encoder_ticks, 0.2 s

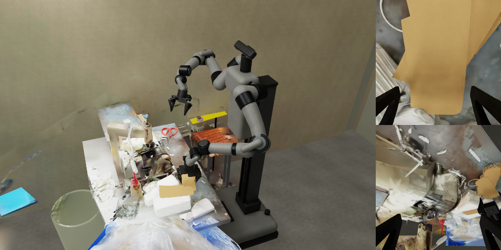R joints 51 103 88 -147 -58 -64 -11, 323 -159 267, 34 30 -89, -68 74 -1, 89. L joints -8 56 -36 -121 -46 28 -75, 384 210 51, 3 0 -100, -98 18 -3, 79. Camera 812 1451 1320, -27 -78 -56, -95 32 0
2624,3225,3054,378,1386,1321,1927,89,1955,2683,1637,668,1529,2371,1195,79

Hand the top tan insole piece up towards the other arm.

2624,3225,3053,379,1386,1322,1927,89,1957,2680,1634,671,1526,2371,1200,79
